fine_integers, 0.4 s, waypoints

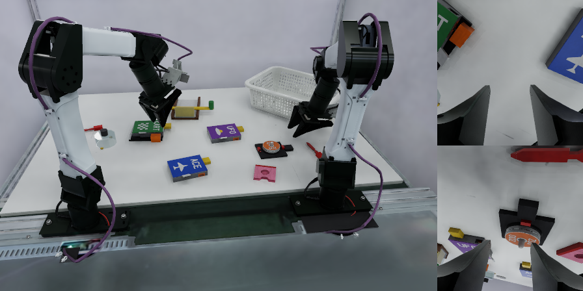R 277 -295 67, 12 19 -97, -99 -6 -14, 45. L 289 135 126, 25 -30 -92, -76 -65 1, 47. Camera -575 52 607, 82 -9 -56, -11 -99 0
27665,-29543,6749,-21362,19834,628,4518,28877,13532,12584,26484,-12228,5370,4733

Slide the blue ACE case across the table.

27638,-29538,6750,-21365,19839,641,4644,23281,1023,7416,24834,-18469,1168,4802
